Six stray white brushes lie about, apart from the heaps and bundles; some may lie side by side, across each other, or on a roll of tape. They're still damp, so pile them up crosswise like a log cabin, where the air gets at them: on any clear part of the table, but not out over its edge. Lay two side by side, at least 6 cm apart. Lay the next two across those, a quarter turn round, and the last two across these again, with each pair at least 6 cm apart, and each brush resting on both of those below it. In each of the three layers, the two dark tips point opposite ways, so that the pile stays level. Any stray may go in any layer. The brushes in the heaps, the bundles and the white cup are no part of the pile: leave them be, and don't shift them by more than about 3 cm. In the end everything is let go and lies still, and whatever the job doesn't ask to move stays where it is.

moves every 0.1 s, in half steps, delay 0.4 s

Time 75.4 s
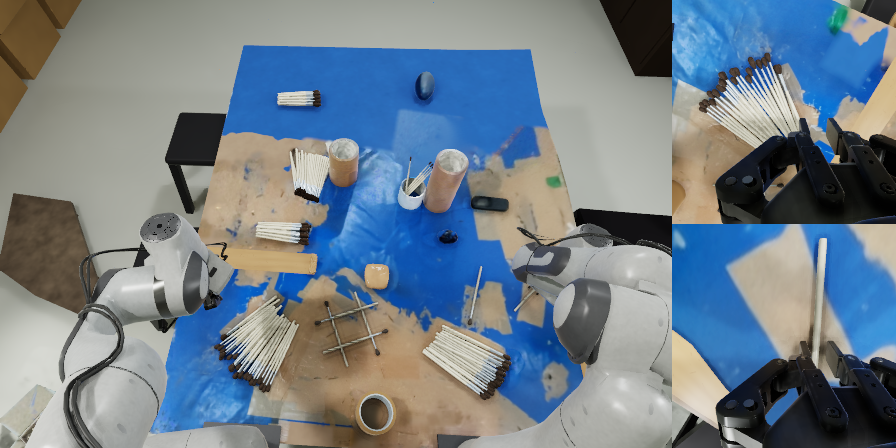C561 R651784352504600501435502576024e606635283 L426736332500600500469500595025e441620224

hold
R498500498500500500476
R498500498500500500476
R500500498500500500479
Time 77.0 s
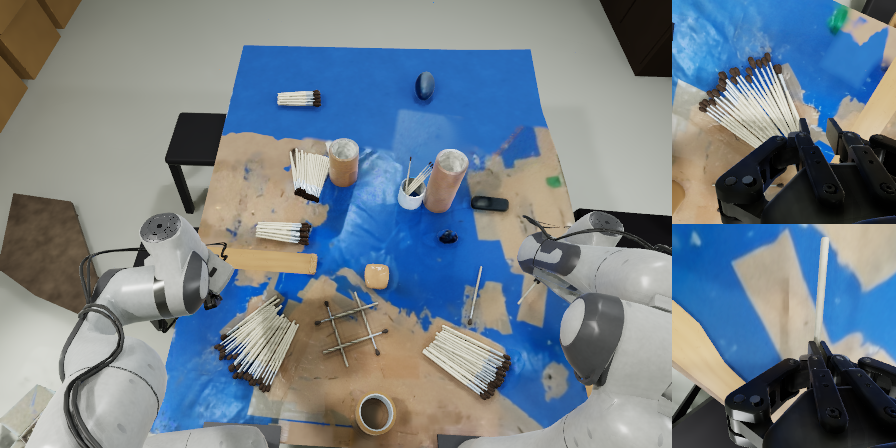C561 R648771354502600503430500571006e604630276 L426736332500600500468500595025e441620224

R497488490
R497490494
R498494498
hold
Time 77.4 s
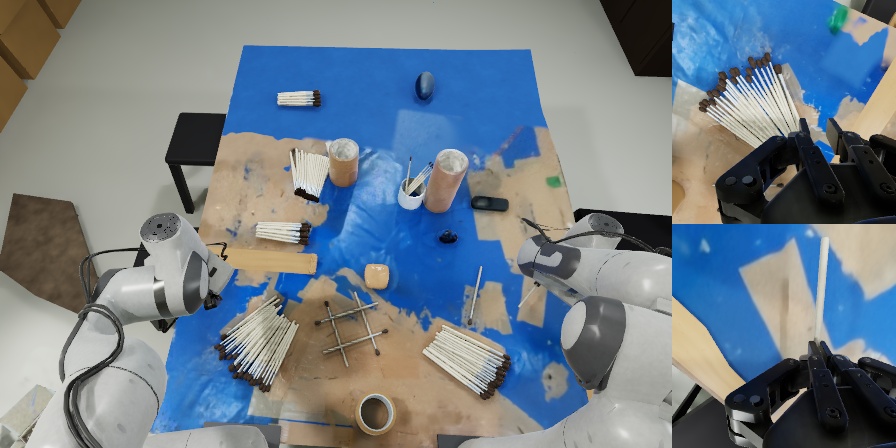C561 R647771351503600501428501570006e603629274 L426736332500600500468500595025e441620224

hold
R500504502
R500504502
R502504502
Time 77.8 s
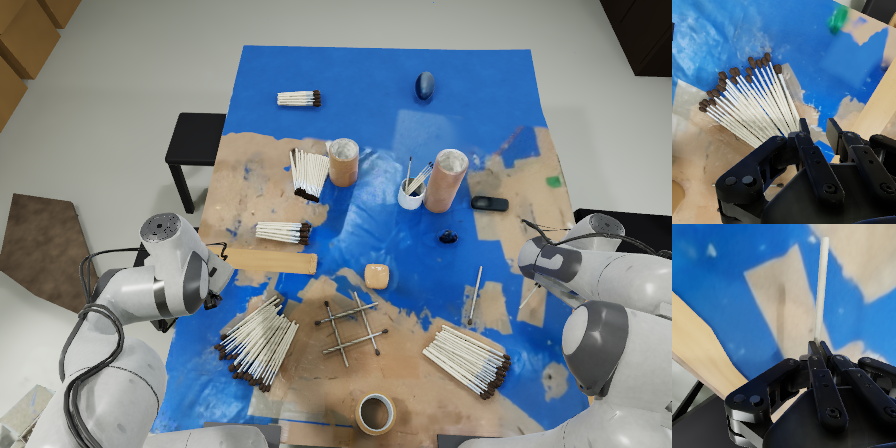C561 R647769350504600501428502570006e602628272 L426736332500600500468500595025e441620224

R502504502
R502504502
R502504502
R502504502
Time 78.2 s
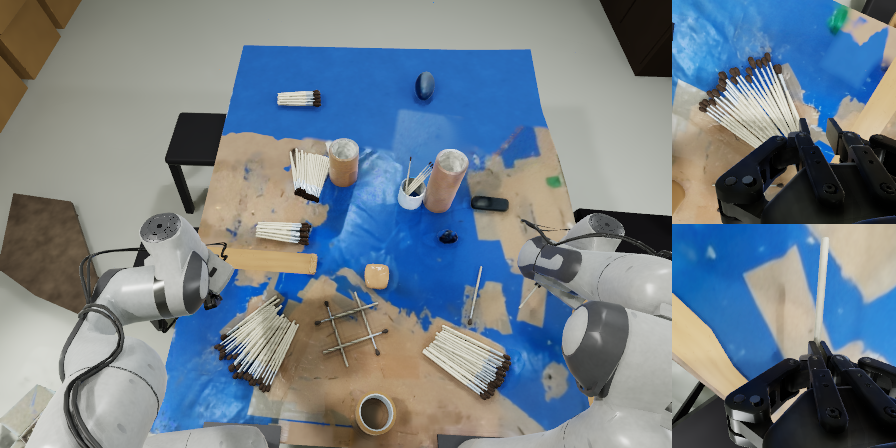C561 R647769350504600501429502570006e602627272 L426736332500600500468500595025e441620224

R473496498500492500495
R444488491498484500495
R421480486498480502494
R403478483500478502495
R398476478502476502494
R398480474502476502495
R426482478502484502495
R429486479504484501495
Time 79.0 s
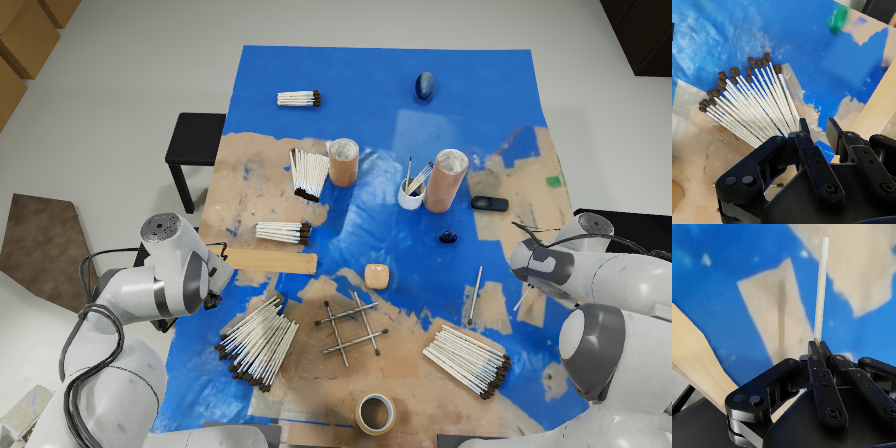C561 R640769350504600500424503565006e600627271 L426736332500600500468500595025e441620224

R425488482504482501495
R413490482504478501495
R430488487504482499495
R428488488506482499495
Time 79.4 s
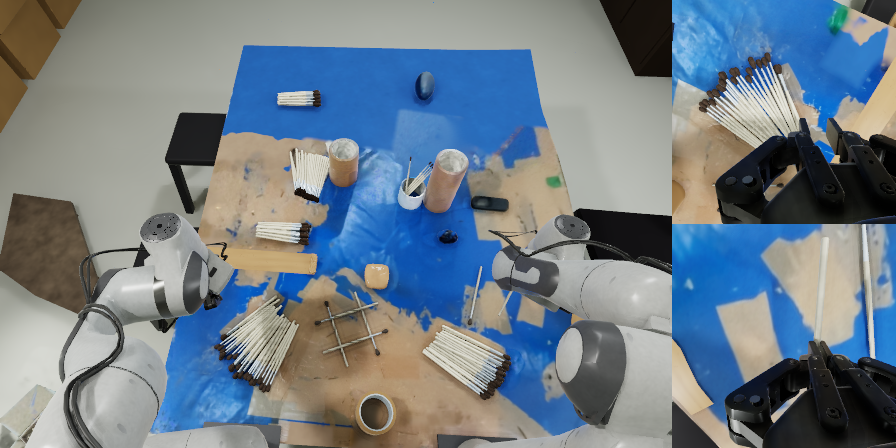C561 R626768347503600499417503556006e597624266 L426736332500600500468500595025e441620224

R425488486506482501495
R413490484506480501494
R432490489506484501495
R430490489506482501495
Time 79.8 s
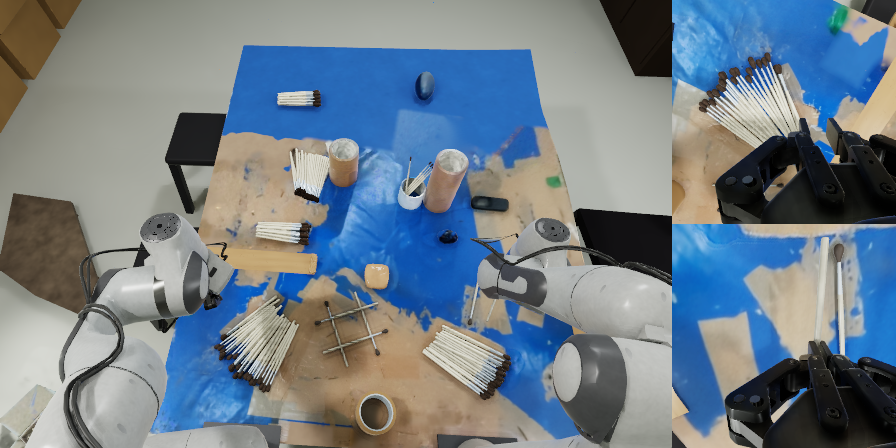C561 R615768345502600498413503548006e594623263 L426736332500600500468500595025e441620224

R426490488506482501495
R413490486506478501495
R432490489506484501494
R430490489506482501495
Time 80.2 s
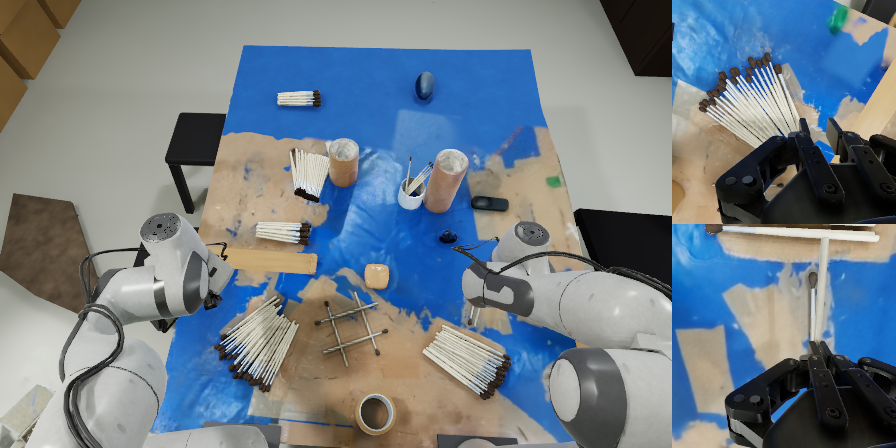C561 R603768342502600497408503539006e592622261 L426736332500600500468500595025e441620224

R426490488506482501495
R414492488506478501495
R432492491508484501495
R430492489508484501495
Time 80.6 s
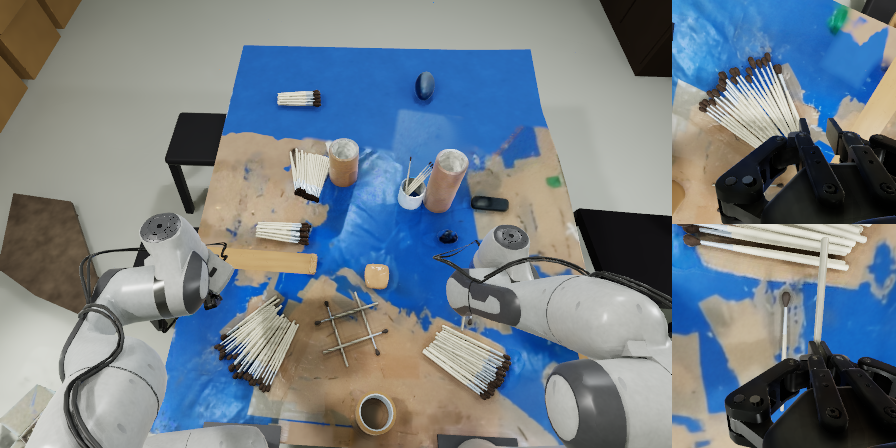C561 R592768340502600497405503530006e589621259 L426736332500600500468500595025e441620224

R428492488506482503495
R416492487506478503495
R432490491506484503495
R428490490506484503495
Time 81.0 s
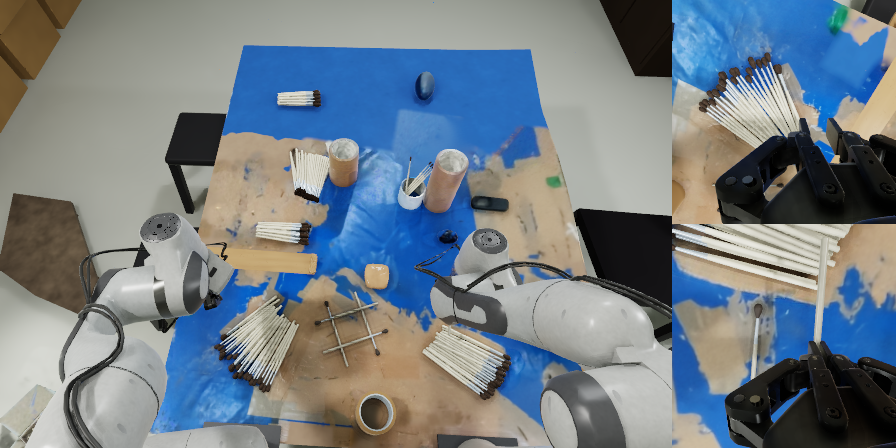C561 R582768338502600497402502522006e587621257 L426736332500600500468500595025e441620224

R424492488505484503495
R411492486505480503495
R430492489505486503495
R426492490505486503495
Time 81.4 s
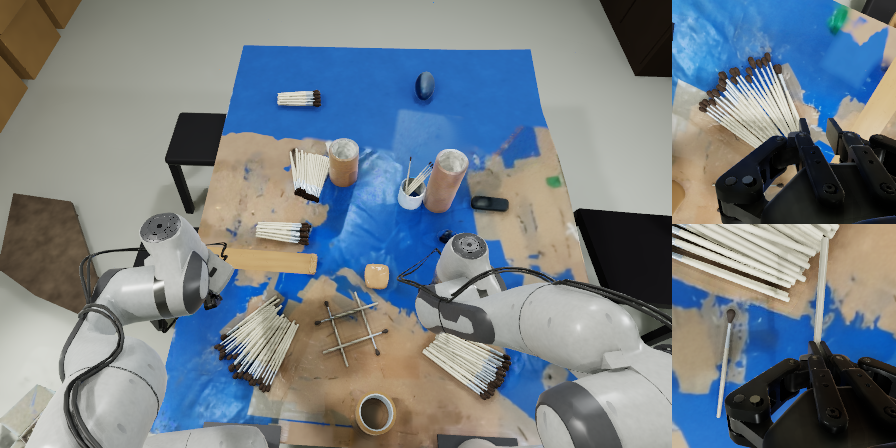C561 R570768336502600498401502511006e585620256 L426736332500600500468500595025e441620224

R422492492505484505495
R408492490505480505495
R427492496505486505495
R421494499503486506495
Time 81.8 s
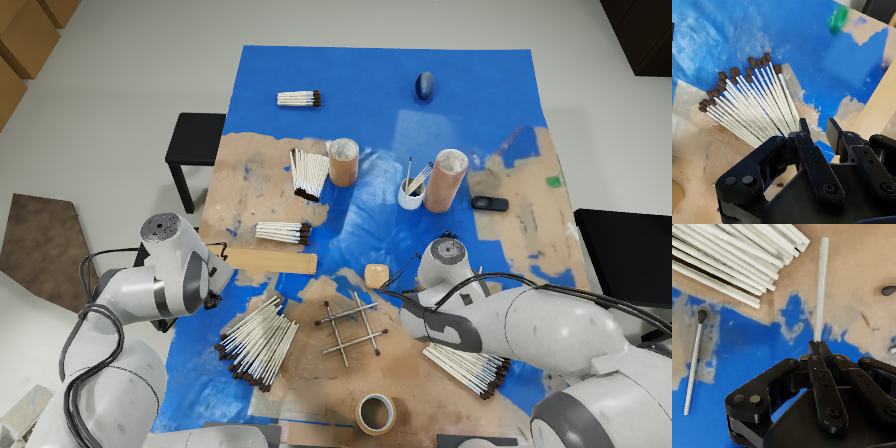C561 R559768333502600498400502502006e583620256 L426736332500600500468500595025e441620224

R415496499503484506495
R403498497503480506495
R421500499501486504495
R417510499501484504495
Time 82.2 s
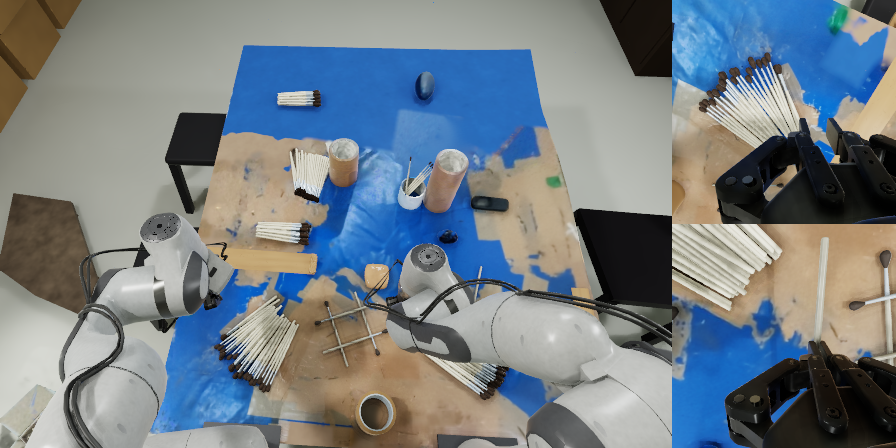C561 R550767330502600499400502493006e581620255 L426736332500600500468500595025e441620224

R415518499499482504495
R409522498499480504495
R424520502499484504495
R442534506501488504495
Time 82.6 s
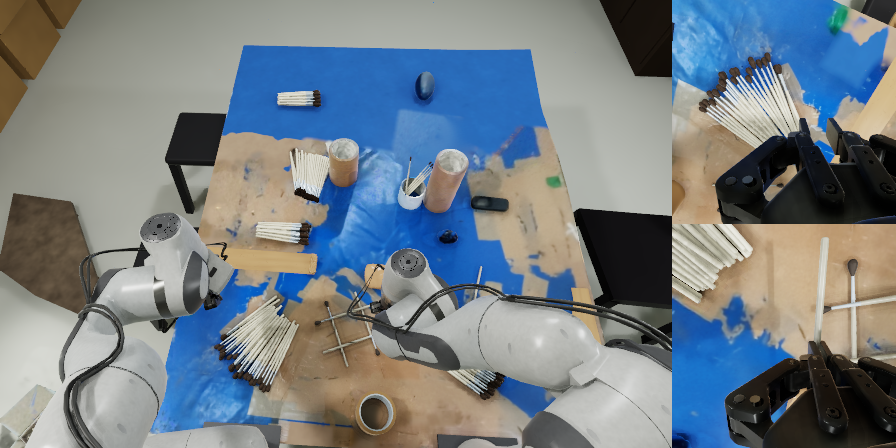C561 R537767328501600500401501484006e578621256 L426736332500600500468500595025e441620224

R457544510501490504495
R465548511503492504495
R467548513501492504495
R469540512501494504495
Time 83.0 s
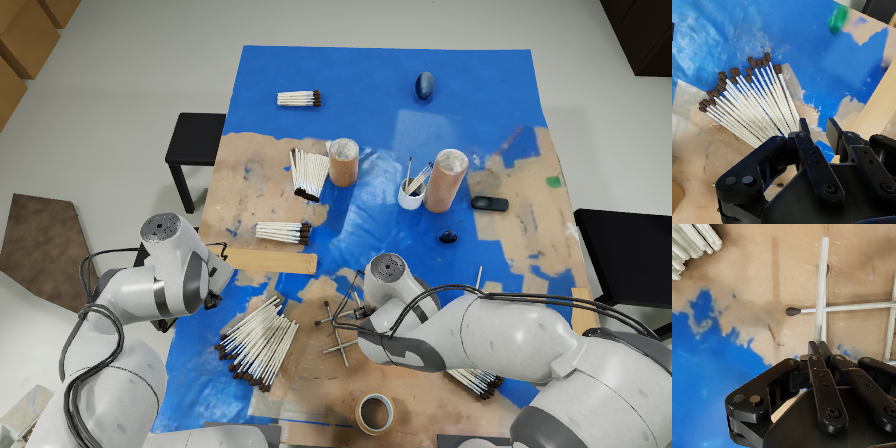C561 R528769326501600499403501475006e576622260 L426736332500600500468500595025e441620224

R472532514503496504495
R474526516503496506495
R476524513503496506495
R480518513503498506495
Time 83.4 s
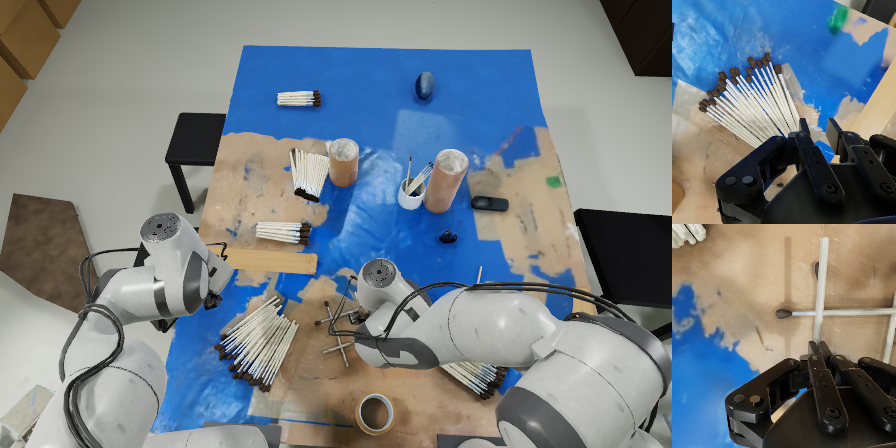C561 R526775325502600499404501471006e574624264 L426736332500600500468500595025e441620224

R482520515
R484520514
R484516514
R484512514
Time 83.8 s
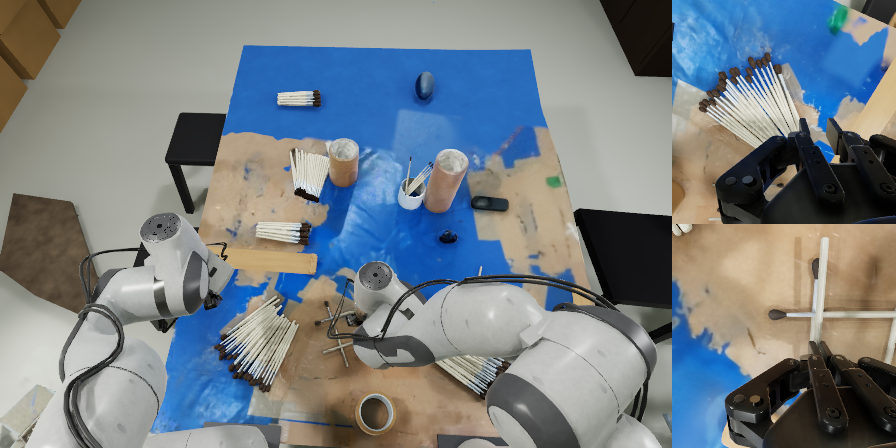C561 R524779325501600498405501469006e572626268 L426736332500600500468500595025e441620224

R484508514
R484504514
R487504512
R493502507
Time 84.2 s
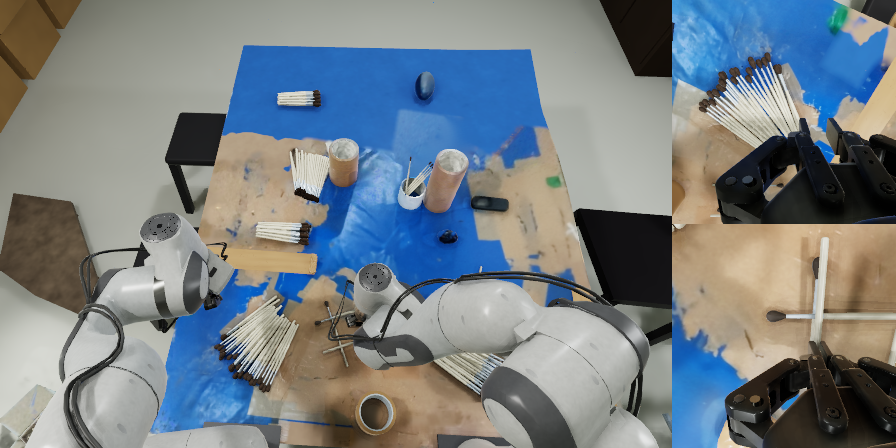C561 R524781325501600498405500469006e571627270 L426736332500600500468500595025e441620224

R497502505
hold
hold
hold
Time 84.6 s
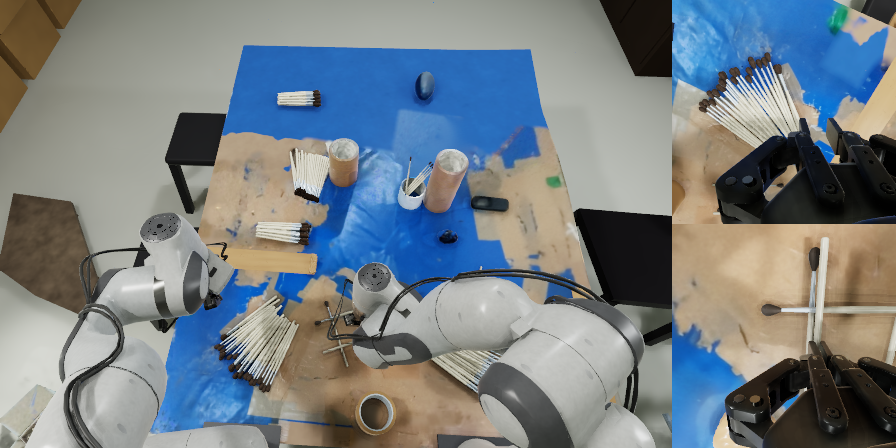C561 R522781327499600499405499469006e571628271 L426736332500600500468500595025e441620224

hold
R502496498500500498519
R502494498500500498519
R502474500500500500518
R504454499500502500508
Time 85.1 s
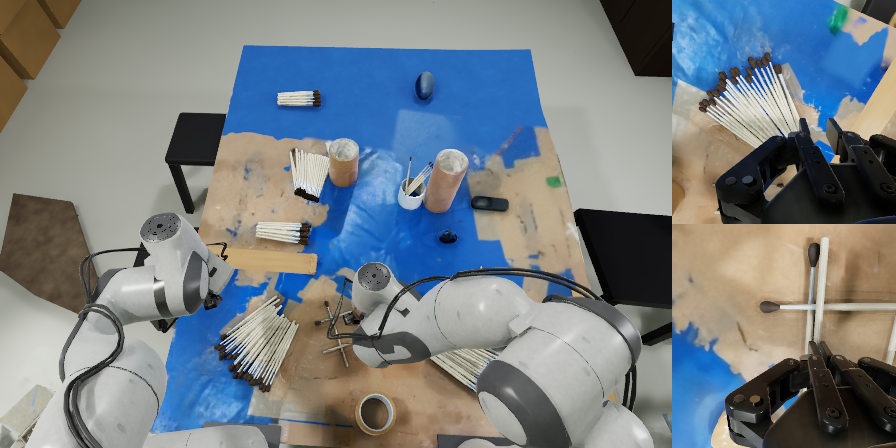C561 R522781327499600500405499469006e571628272 L426736332500600500468500595025e441620224

R531442504500508498500
R559434506498514498500
R571440502496514499500
R589454502496516499500
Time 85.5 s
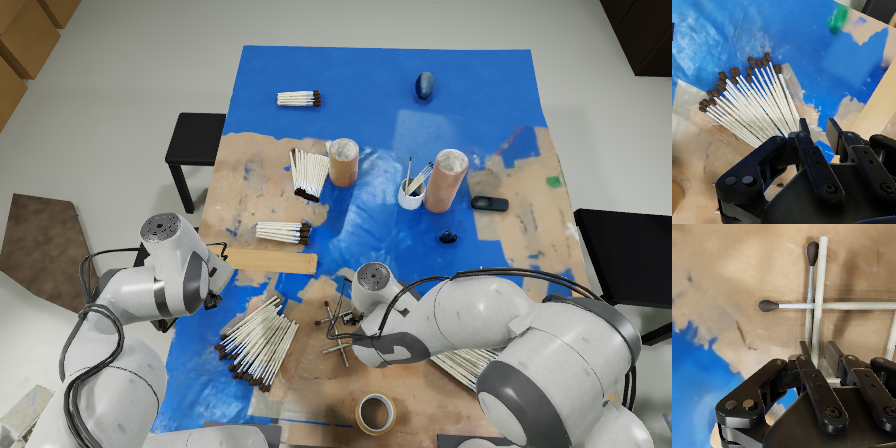C561 R521781328499600500405499469025e571628270 L426736332500600500468500595025e441620224

R599468499496516499500
R607478498496516499500
R584484493496512499500
R582486493496512501500
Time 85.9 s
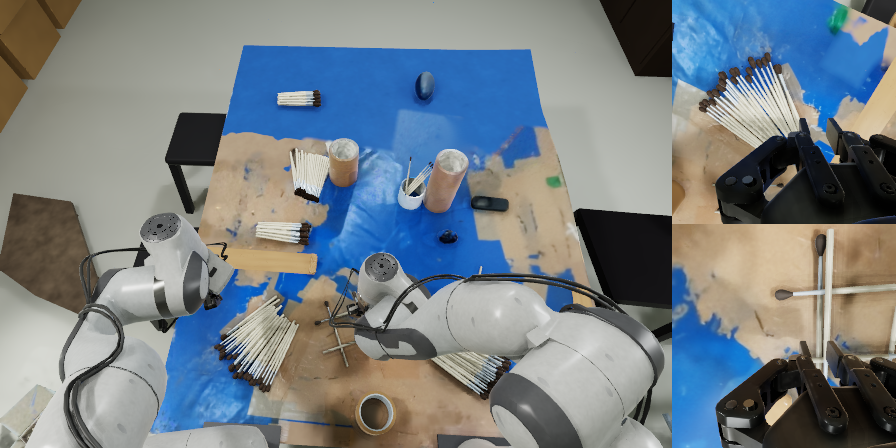C561 R528774332499600501403499477024e574625266 L426736332500600500468500595025e441620224

R584486495496514501500
R595486499496516501500
R576488496496510501500
R578488495496512503500
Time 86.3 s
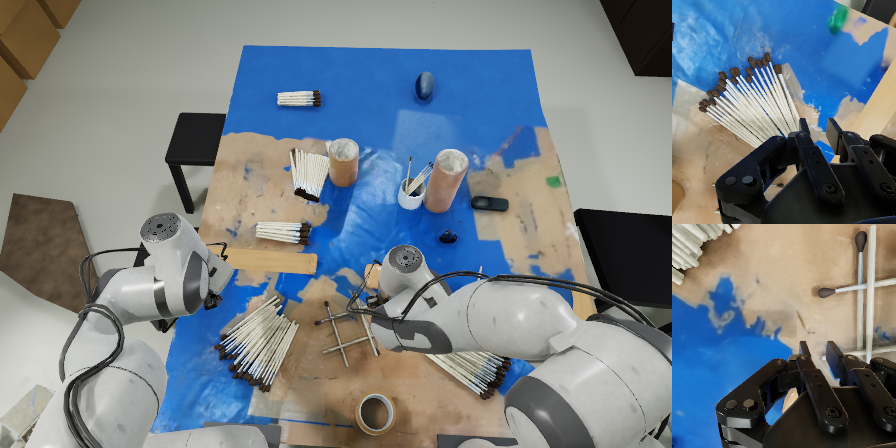C561 R539772334500600501401500485024e578624264 L426736332500600500468500595025e441620224

R580488497496514503500
R593488500498516502500
R574488496498510502500
R574488496498512502500
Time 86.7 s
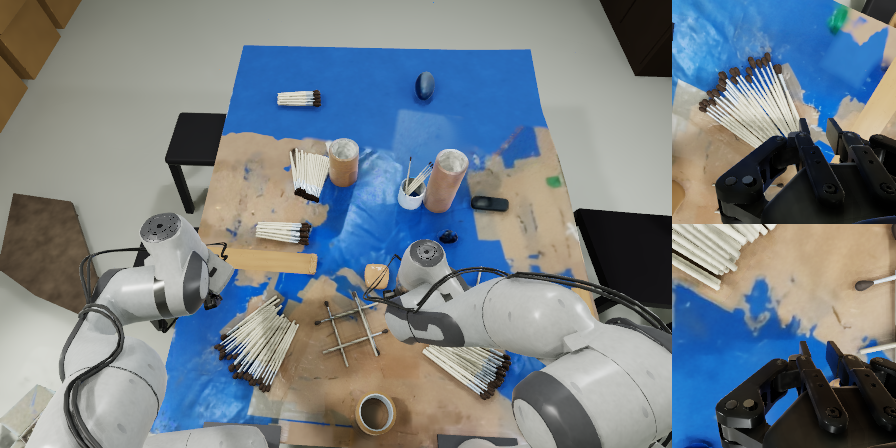C561 R552772337500600500400500495024e581623263 L426736332500600500468500595025e441620224

R576488498498514502500
R587488500498516502500
R568488497498510502500
R570488499496512503500
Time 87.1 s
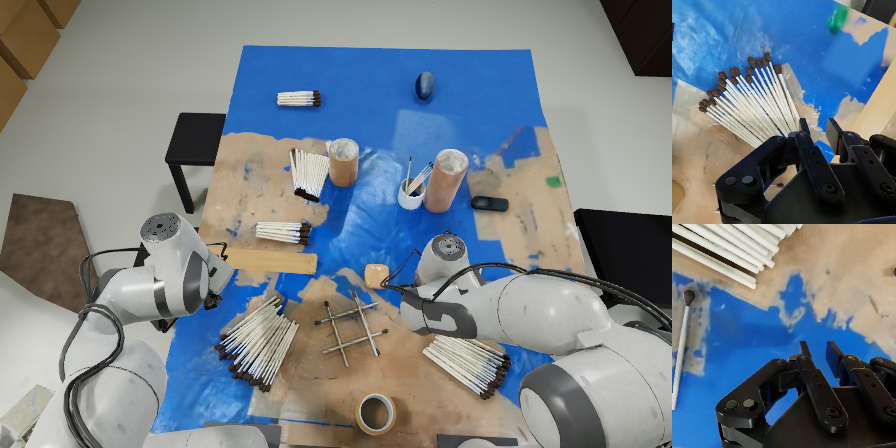C561 R563772340500600500400500503024e583623263 L426736332500600500468500595025e441620224

R575488502496512503500
R586488507497516505500
R567488503497512505500
R567490505497512505500
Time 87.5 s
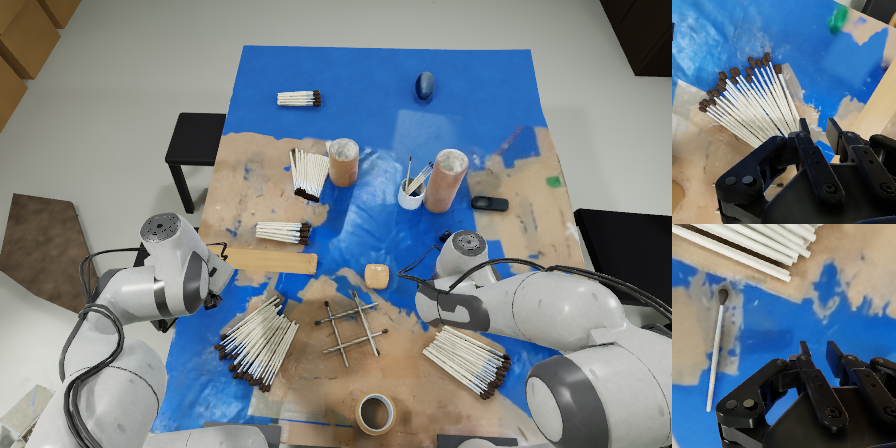C561 R575772342501600500401501512024e586623264 L426736332500600500468500595025e441620224

R570494507496512503500
R574496508496514503500
R564498508494512503500
R555508505494510503500
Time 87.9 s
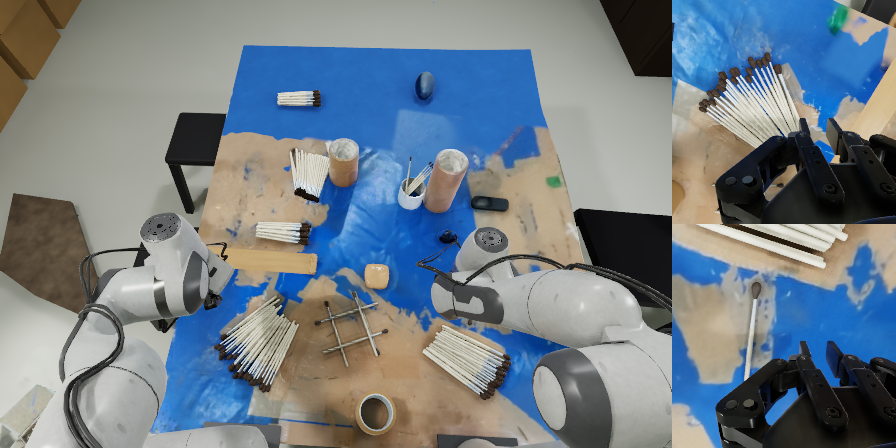C561 R585772344501600501402501519024e588623264 L426736332500600500468500595025e441620224

R543514504495508505500
R537518503495506505500
R531518504495506505500
R527516504495504505500
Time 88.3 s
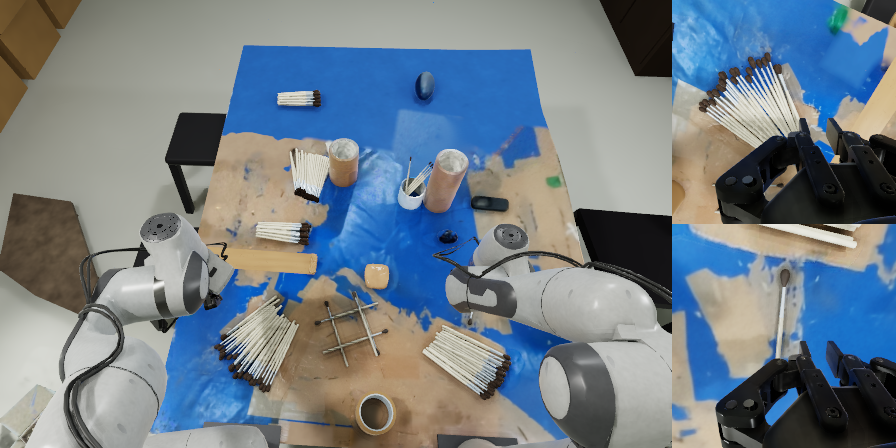C561 R596771346501600502404501527024e590623264 L426736332500600500468500595025e441620224

R521514505497504505500
R519512504
R518510502
R518510502499502504500
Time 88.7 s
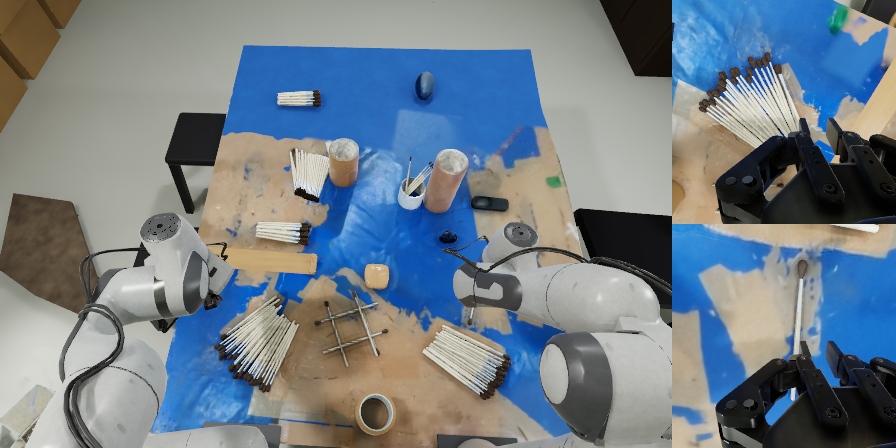C561 R602773347501600500405501533024e592624267 L426736332500600500468500595025e441620224

R517508504
R512506502
R506506501
R502504500
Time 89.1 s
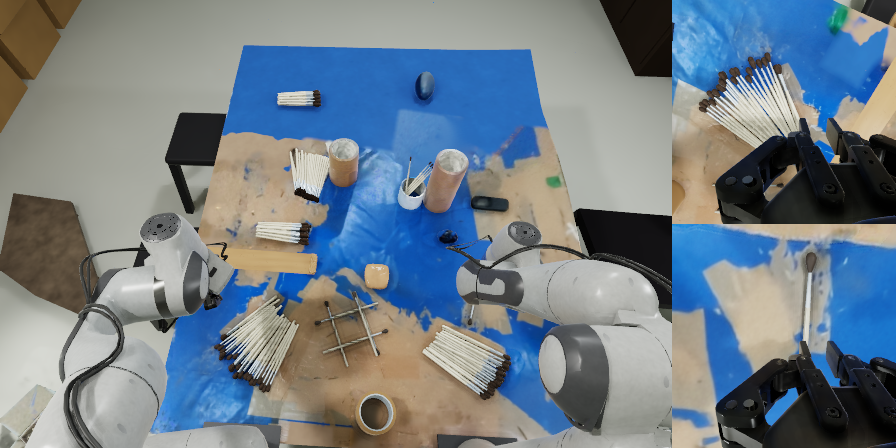C561 R605774348501600499406501535024e593625269 L426736332500600500468500595025e441620224

hold
hold
hold
hold
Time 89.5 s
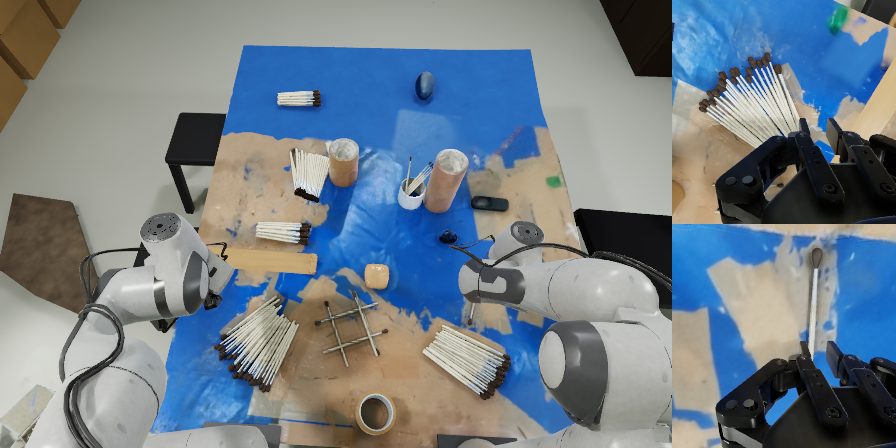C561 R606775348501600499407502536024e593625270 L426736332500600500468500595025e441620224

hold
hold
hold
hold
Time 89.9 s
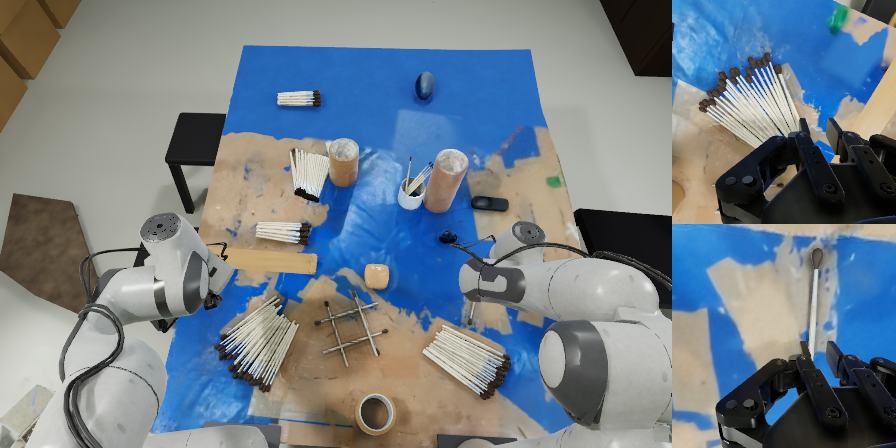C561 R606775348500600499406500535024e593625270 L426736332500600500468500595025e441620224

hold
hold
hold
R502514500
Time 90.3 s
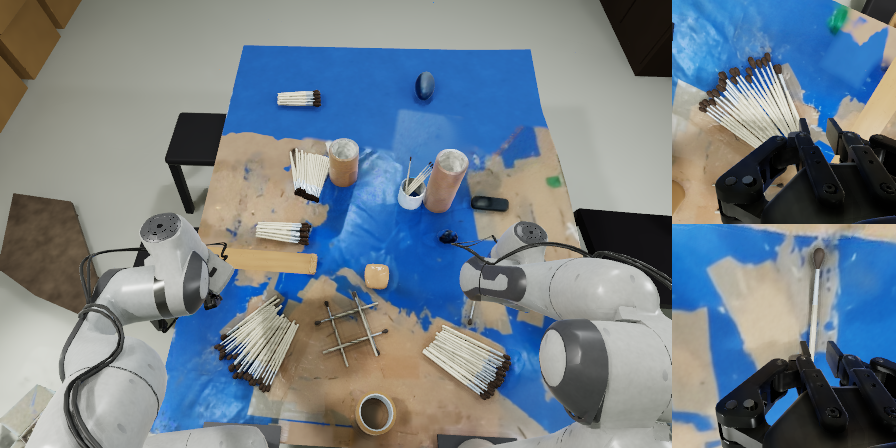C561 R606775348499600499406500535024e593626271 L426736332500600500468500595025e441620224

R500526500
R500534500
R500536500
R500532500
R500526502
R501522504
